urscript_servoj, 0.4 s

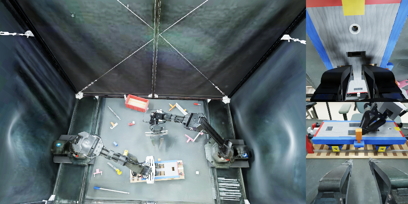R joints -26 47 -12 58 106 -135, 12 -39 85, -96 -12 -26, -12 99 1, 27. L joints -18 23 6 21 36 144, -125 -44 67, 7 -45 -89, 100 6 4, 15. Camera -229 15 1235, 45 -1 -89, 2 -100 2
servoj([-0.4618, 0.8267, -0.2041, 1.0110, 1.8421, -2.3634]) # right
rq_move(144) # right
servoj([-0.3182, 0.4101, 0.1130, 0.3581, 0.6296, 2.5131]) # left
rq_move(194) # left

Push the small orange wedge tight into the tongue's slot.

rq_move(140) # right
servoj([-0.3170, 0.4335, 0.0792, 0.3765, 0.6183, 2.4995]) # left
rq_move(255) # left
